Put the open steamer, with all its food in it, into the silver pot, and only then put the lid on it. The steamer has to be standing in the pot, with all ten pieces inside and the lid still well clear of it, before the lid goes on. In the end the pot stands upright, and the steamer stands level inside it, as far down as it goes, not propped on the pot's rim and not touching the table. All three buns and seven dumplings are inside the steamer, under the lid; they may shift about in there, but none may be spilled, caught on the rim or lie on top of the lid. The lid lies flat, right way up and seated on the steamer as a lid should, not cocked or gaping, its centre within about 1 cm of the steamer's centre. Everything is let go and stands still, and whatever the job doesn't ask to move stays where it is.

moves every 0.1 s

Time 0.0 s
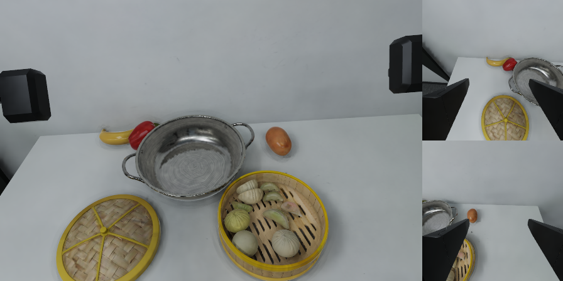C545 R572555335497561579600501503086 L422555330494565576600501507087

R497507501499500501500
R487526503495500502500
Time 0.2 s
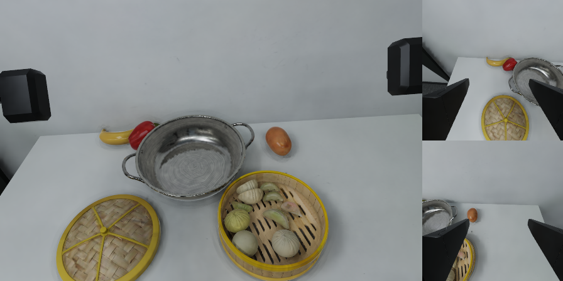C545 R571557336496562578600502504086 L422555330494565576600501507087

R475552504490500503500
R465573500487501503500
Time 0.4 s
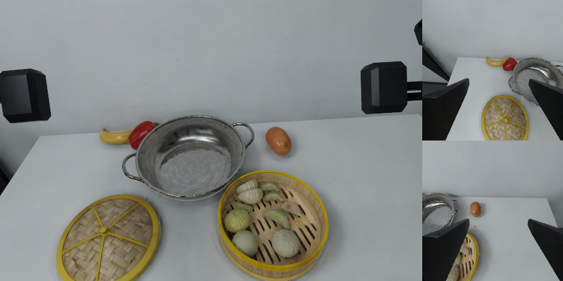C545 R565569336495568573600504503086 L422555330494565576600501507087

R459588490485501502500
R460592479485501500500
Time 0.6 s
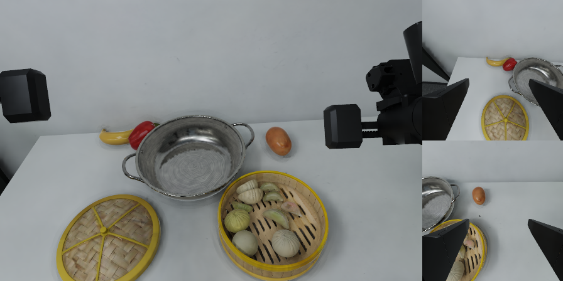C545 R559583334495574567600505502086 L422555330494565576600501507087

R466589469486501499500
R476577465489502497500
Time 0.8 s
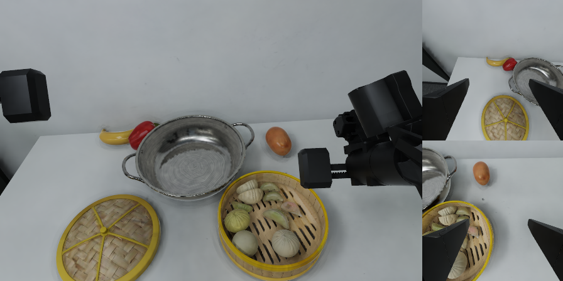C545 R552601328496580559600504501086 L422555330494565576600501507087

R485559468492502497500
R492535479496501498500
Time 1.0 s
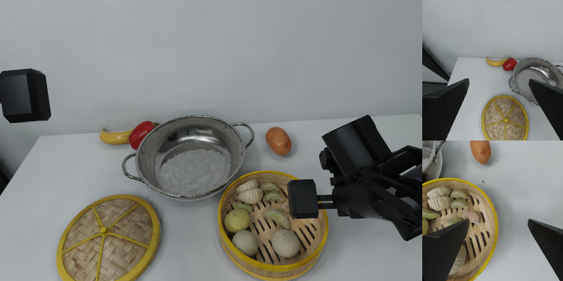C545 R548614321499584554600502499086 L422555330494565576600501507087

R497513492
hold
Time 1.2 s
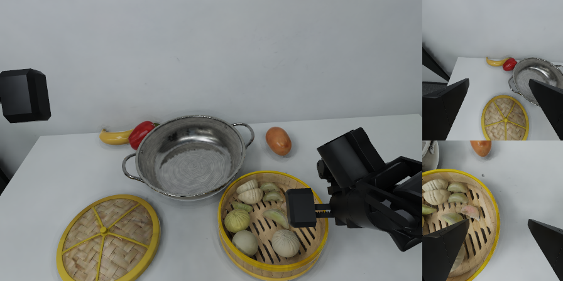C545 R548617319500584553600501499086 L422555330494565576600501507087

hold
hold
hold
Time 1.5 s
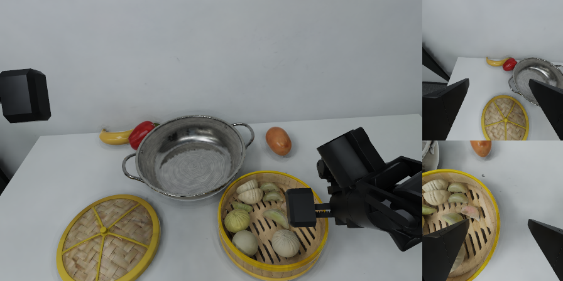C545 R548617319500584554600501499086 L422555330494565576600501507087

R500501501500500500460
R500503501500500500460
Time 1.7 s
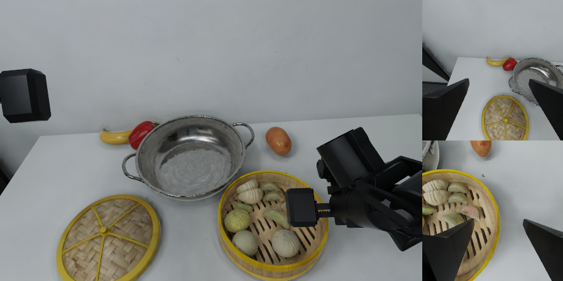C545 R548617319500584554600501499072 L422555330494565576600501507087

R500505501500500500460
R501507501500500500475
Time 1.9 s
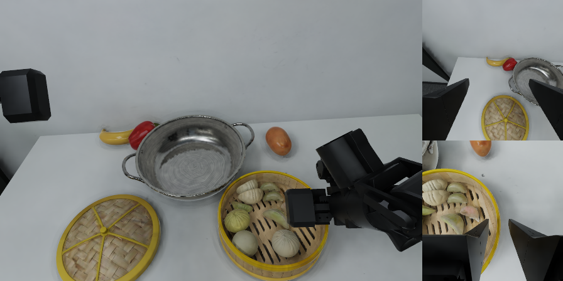C545 R548618319500584554600501499029 L422555330494565576600501507087

R500507502
R501508502
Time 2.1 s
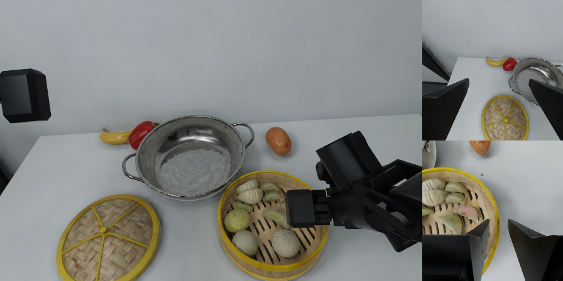C545 R548620320500584554600501499026 L422555330494565576600501507087

R500508502
R500508501
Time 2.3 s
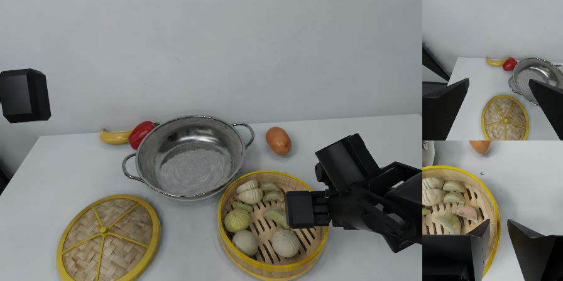C545 R548621320500584554600501499025 L422555330494565576600501507087

R500507502
R500506502
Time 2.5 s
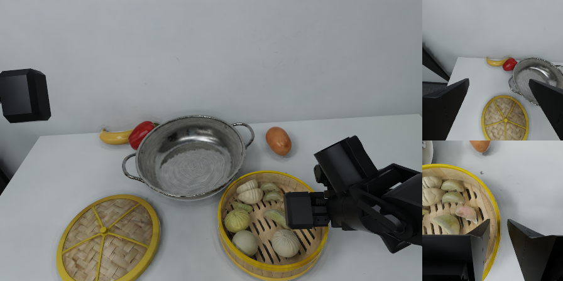C545 R548622321500584554600501499025 L422555330494565576600501507087

R500506502
R500505501
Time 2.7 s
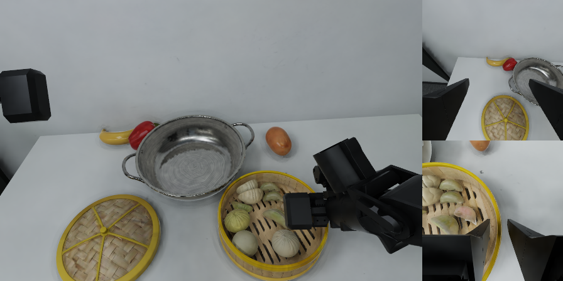C545 R548623321500584554600501499025 L422555330494565576600501507087

R500505501
R500505501
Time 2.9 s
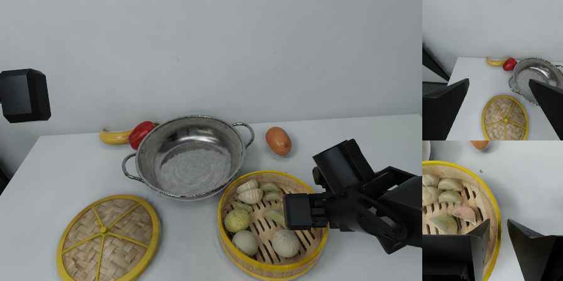C545 R548624321500584554600501499025 L422555330494565576600501507087

R500505501
R500505501
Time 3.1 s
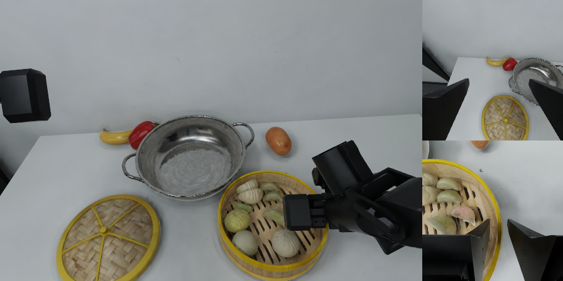C545 R548625321500584554600501499025 L422555330494565576600501507087

R500504502
R500504501
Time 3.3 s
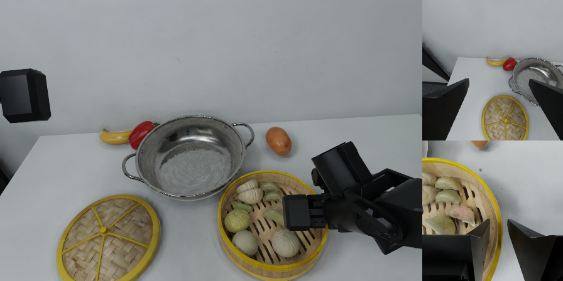C545 R548626322500584554600501499025 L422555330494565576600501507087

R500505501
R500504501
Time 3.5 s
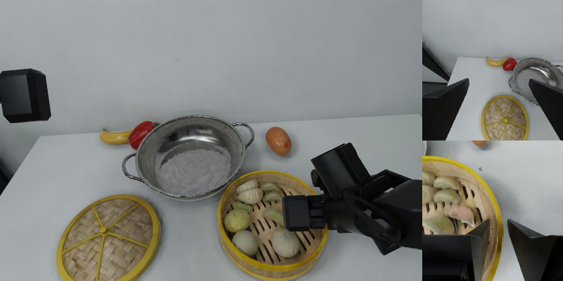C545 R548627322500584554600501499025 L422555330494565576600501507087

R500504501
R500503500
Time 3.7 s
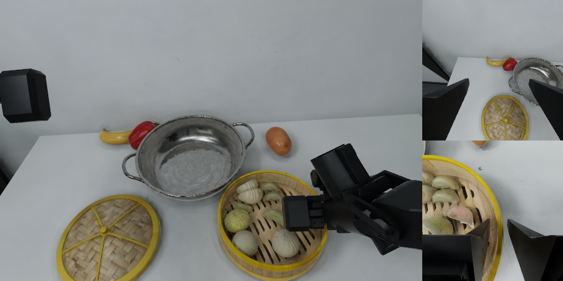C545 R548628322500584554600501499025 L422555330494565576600501507087

R500503500
R500504500
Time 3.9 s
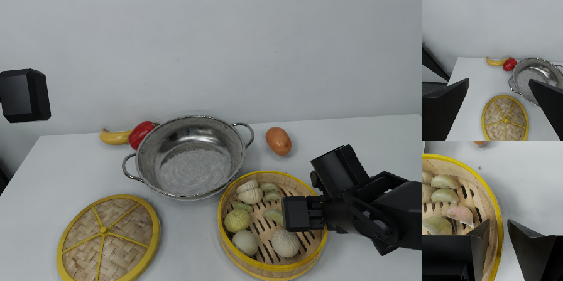C545 R548628322500584554600501499025 L422555330494565576600501507087

R500503501500500500475
R500501500499500500475
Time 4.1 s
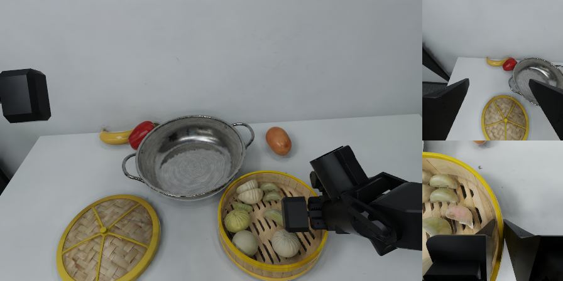C545 R548629322500584554600501499008 L422555330494565576600501507087

R500500500500500500490
hold
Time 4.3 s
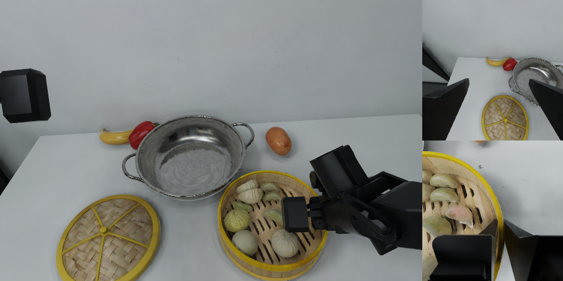C545 R548629322499585553600501499005 L422555330494565576600501507087

hold
hold
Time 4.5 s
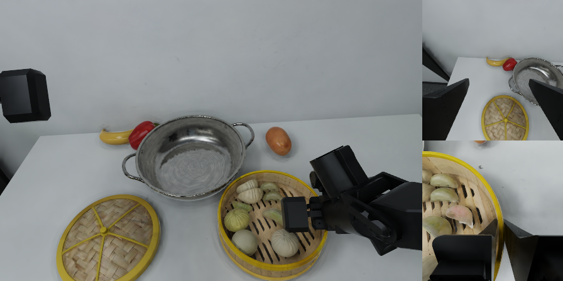C545 R548629322499584554600501499005 L422555330494565576600501507087

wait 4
R501499499500500503496
R501498498500500506496
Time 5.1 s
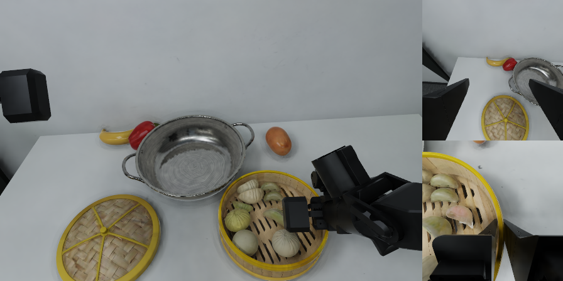C545 R549629322498584553600503498005 L422555330494565576600501507087

R502497497500499507496
R502496497500499507496
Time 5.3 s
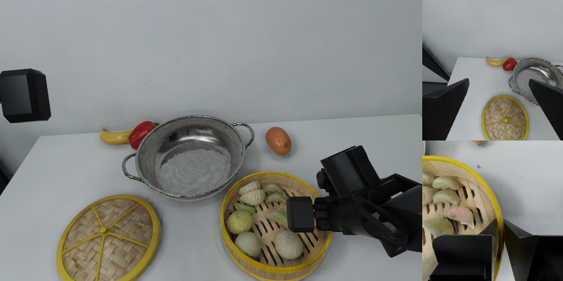C545 R550629321495585553600507499005 L422555330494565576600501507087

R500493499500499504496
R499489501
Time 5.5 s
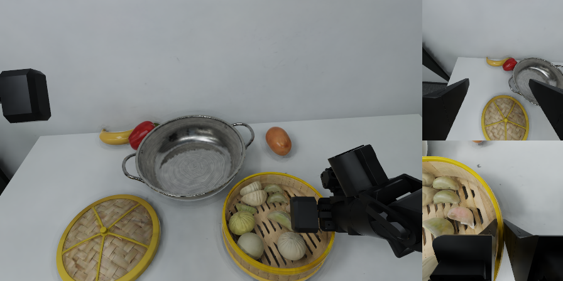C545 R550628321493585552600509499005 L422555330494565576600501507087

R498486502
R499484502
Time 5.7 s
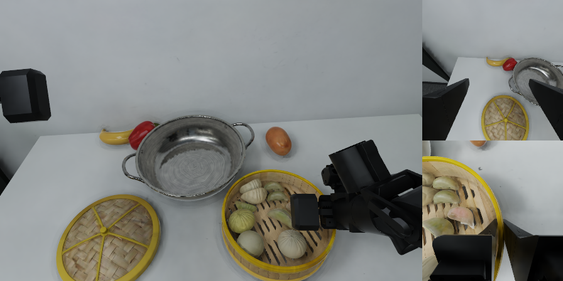C545 R550625321493585552600509499005 L422555330494565576600501507087

R499483502
R498484501
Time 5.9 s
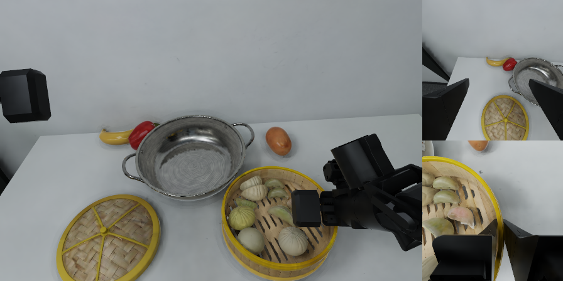C545 R550623321493585552600509499005 L422555330494565576600501507087

R498483501
R499483502
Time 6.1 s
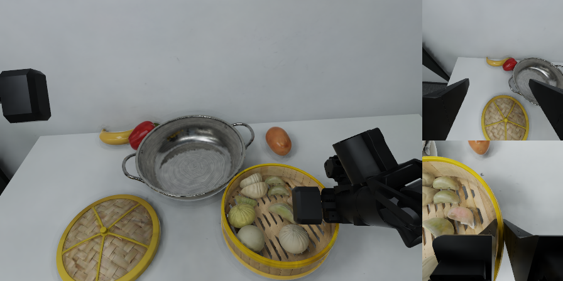C545 R550620321493585552600509499005 L422555330494565576600501507087

R499483502
R498484501
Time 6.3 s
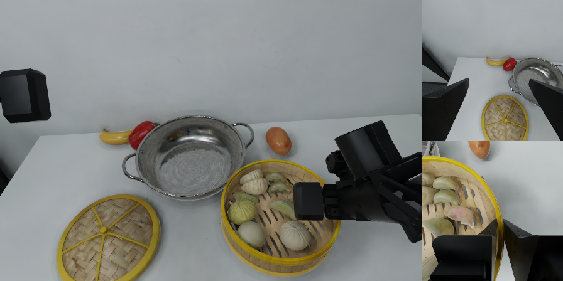C545 R550618321493585552600509499005 L422555330494565576600501507087

R498484501
R498483501
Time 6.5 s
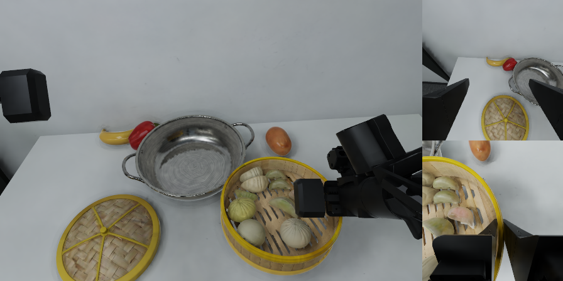C545 R550614321493585552600509499005 L422555330494565576600501507087

R499483501
R499484501
